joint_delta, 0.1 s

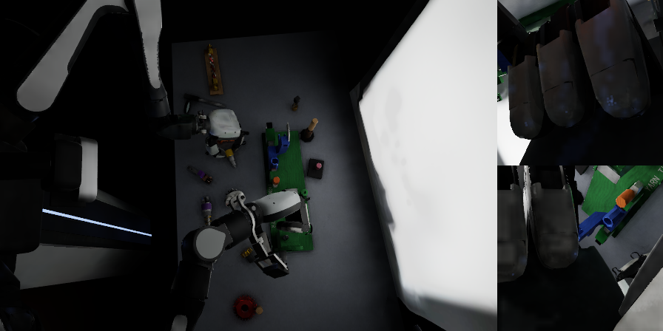R joints -9 -70 41 -67 -48 -46, 457 -116 203, 22 -41 -88, -73 -67 12, 89, tips 28 131 69, 31 14 79, 22 72 5, 35 72 -11, 50 70 -24. L joints 62 -69 40 -67 -79 88, 330 184 12, 23 -73 -65, 95 30 1, 20, tips 37 -94 71, 37 -47 72, 19 -71 12, 34 -70 -2, 41 -78 -26. Camera 358 -130 866, 3 29 -96, 99 -11 0

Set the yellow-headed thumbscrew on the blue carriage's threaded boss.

R500500500500500500505t500499500i500501500 L500500500500500502480
